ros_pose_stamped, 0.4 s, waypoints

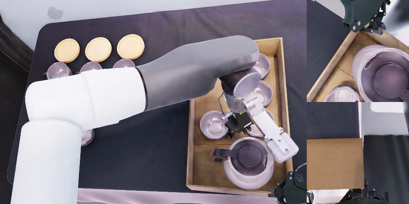R 247 -72 83, -1 71 -71, -100 -1 0, 3. L 397 -5 84, -14 -10 -99, -62 79 0, 3. Camera 160 -1 875, 34 28 -90, 13 -96 -25
right_pose: {position: {x: 0.2470, y: -0.0725, z: 0.0828}, orientation: {x: -0.658, y: 0.649, z: 0.274, w: 0.268}}
right_gripper: {position: 0.0028}
left_pose: {position: {x: 0.3969, y: -0.0054, z: 0.0836}, orientation: {x: 0.325, y: -0.942, z: 0.027, w: 0.082}}
left_gripper: {position: 0.0035}

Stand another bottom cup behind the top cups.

right_pose: {position: {x: 0.2469, y: -0.0724, z: 0.0828}, orientation: {x: -0.657, y: 0.649, z: 0.274, w: 0.268}}
right_gripper: {position: 0.0000}
left_pose: {position: {x: 0.3962, y: 0.0008, z: 0.1310}, orientation: {x: 0.347, y: -0.934, z: 0.031, w: 0.080}}
left_gripper: {position: 0.0000}
